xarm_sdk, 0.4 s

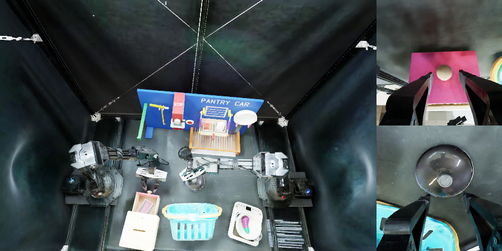R 44 -17 88, -1 -1 -100, 49 -87 0, 43. L -25 212 67, -57 9 -82, -14 -99 0, 35. Camera -231 66 1244, 45 -4 -89, 1 -100 5
right.set_servo_cartesian([44.4, -16.6, 87.8, 179.8, 0.9, 29.1])
right.set_gripper_position(599)
left.set_servo_cartesian([-24.7, 212.3, 67.2, -179.7, 35.3, -8.0])
left.set_gripper_position(490)

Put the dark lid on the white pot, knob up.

right.set_servo_cartesian([44.3, -16.7, 87.5, 179.7, 0.9, 29.1])
right.set_gripper_position(603)
left.set_servo_cartesian([-13.5, 210.5, 83.9, -179.7, 35.2, -7.6])
left.set_gripper_position(502)
